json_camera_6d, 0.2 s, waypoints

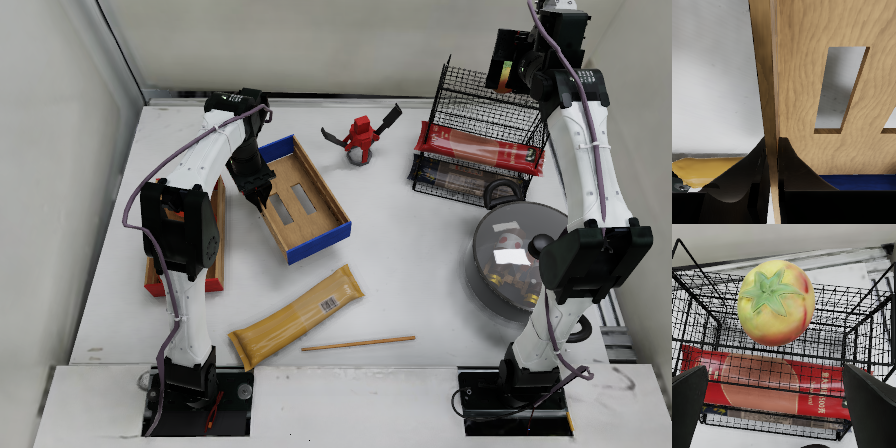R 351 -286 880, 13 -51 85, 99 14 -7, 87. L -165 -45 987, -3 50 86, 87 -41 27, 5. Camera 951, 1 -49 -87
{"right": {"position": [0.351, -0.286, 0.880], "rotation": [0.084, -0.851, -0.519, 0.988, 0.139, -0.068], "gripper": 0.087}, "left": {"position": [-0.165, -0.045, 0.987], "rotation": [-0.487, -0.760, 0.430, 0.873, -0.409, 0.265], "gripper": 0.005}}

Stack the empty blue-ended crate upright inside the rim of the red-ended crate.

{"right": {"position": [0.351, -0.286, 0.880], "rotation": [0.084, -0.852, -0.517, 0.988, 0.139, -0.068], "gripper": 0.088}, "left": {"position": [-0.201, -0.057, 0.955], "rotation": [-0.427, -0.808, 0.406, 0.904, -0.370, 0.213], "gripper": 0.000}}
